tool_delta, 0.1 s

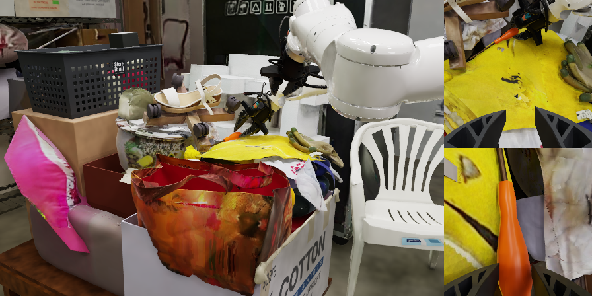R 60 367 1421, -68 71 20, -53 -66 54, 26. L 154 165 1066, -17 68 71, 97 0 23, 35. Camera 764, 0 29 96, 100 1 0

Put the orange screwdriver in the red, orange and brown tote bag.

R498500498500500500474 L500500500500500500501
